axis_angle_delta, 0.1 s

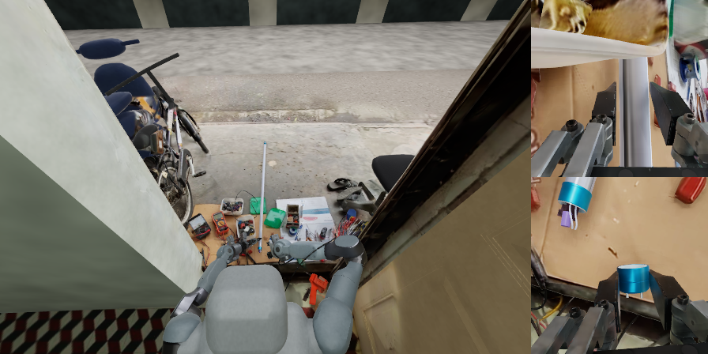R 490 -72 45, 28 20 -94, 32 -94 -11, 25. L 613 2 35, 55 -67 -50, -4 -61 79, 29. Camera -76 -37 1345, 70 -1 -71, -3 -100 -1

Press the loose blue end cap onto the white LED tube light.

right position: 0.3 2.1 -0.1; rotation: 0.77 0.23 -0.59 12.6; gripper: 1.3
left position: 0.0 0.0 0.0; gripper: 1.2
